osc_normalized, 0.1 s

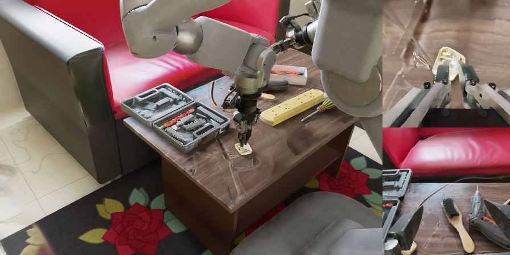R 423 -209 190, 81 13 -58, 16 -99 1, 88. L 260 32 19, 0 0 -100, 7 -100 0, 14. Camera -305 683 705, 63 -50 -59, -62 -79 0

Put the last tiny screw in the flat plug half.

[0.000, 0.000, 0.000, 0.000, 0.000, 0.000, -1.00, -0.002, 0.000, 0.043, 0.000, 0.000, 0.000, 0.67]
